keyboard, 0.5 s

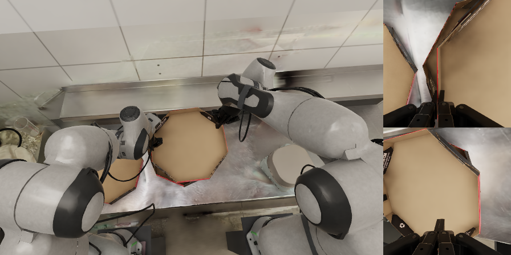R 106 898 425, -36 91 -19, 93 37 1, 1. L -197 1026 368, 5 100 1, 99 -5 13, 4. Camera 1213, -1 91 42, 100 1 0

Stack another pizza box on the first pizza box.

R> x1 L> a1 f1 x3
